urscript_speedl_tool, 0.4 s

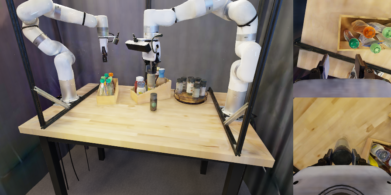R 25 234 936, 0 100 0, -63 0 78, 43. L -309 245 1298, 0 100 0, 14 0 -99, 49. Camera 502, 0 39 92, 100 0 0

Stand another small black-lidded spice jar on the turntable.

speedl(in_tool([-0.279, -0.035, -0.007, 0.00, -0.01, 0.47]), a=5) # right
rq_move(255) # right
speedl(in_tool([0.000, 0.000, 0.000, 0.00, 0.00, 0.00]), a=5) # left
rq_move(114) # left
